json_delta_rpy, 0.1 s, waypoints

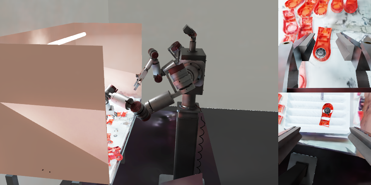R 409 -270 149, 50 9 -86, 18 -98 1, 82. L 526 141 49, 8 -69 -72, -99 -12 0, 41. Camera 79 1766 863, 13 -93 -34, -99 -14 0

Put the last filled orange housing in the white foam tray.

{"right": {"position": {"x": -8.6, "y": -3.0, "z": 3.4}, "rotation": {"roll": -0.5, "pitch": -0.4, "yaw": -0.5}, "grip": 1.00}, "left": {"position": {"x": -2.0, "y": -3.6, "z": 1.4}, "rotation": {"roll": -0.2, "pitch": 0.1, "yaw": -0.3}, "grip": 0.51}}
